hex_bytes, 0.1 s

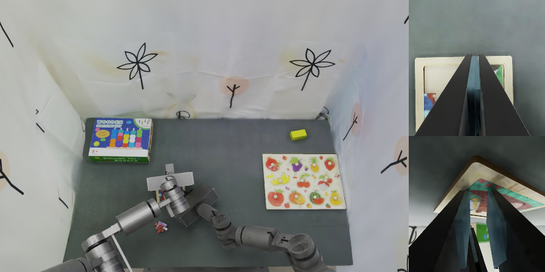R -107 1272 429, -49 70 52, -73 -1 -68, 13. L -140 1251 487, -7 90 42, 99 0 15, 0. Camera 1295, -2 88 47, 100 2 0

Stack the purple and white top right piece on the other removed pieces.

800800800800800800D478098208368128017D9FFF
